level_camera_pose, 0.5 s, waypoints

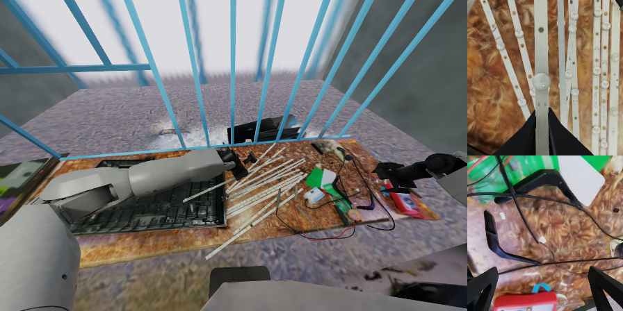R 695 541 320, -7 97 25, 5 -25 97, 89. L 55 599 389, 38 91 20, 46 0 -89, 10. Base. Head 0 49. Camera 706, 0 75 66, 100 -1 0
R674635330493597525505475597089 L514650347538591520546500411010 B500500500 E500500

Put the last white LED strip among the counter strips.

L559654353537590520548500412000
